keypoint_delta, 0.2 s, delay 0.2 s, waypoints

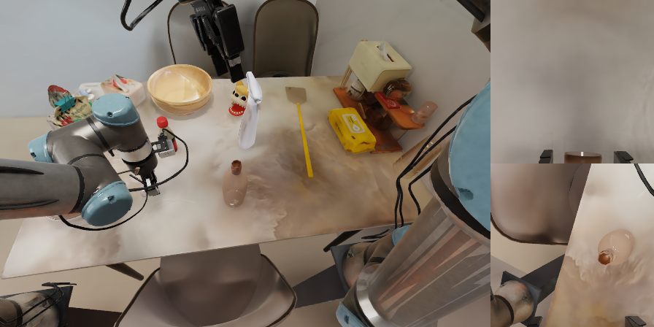R -11 235 363, 35 90 -26, -41 40 82, 66. L -235 628 348, 0 100 0, 38 0 -92, 50. Camera 661, 6 81 58, 100 -8 0

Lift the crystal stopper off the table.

R500500499501498497498501505 L499511500485500536515500464
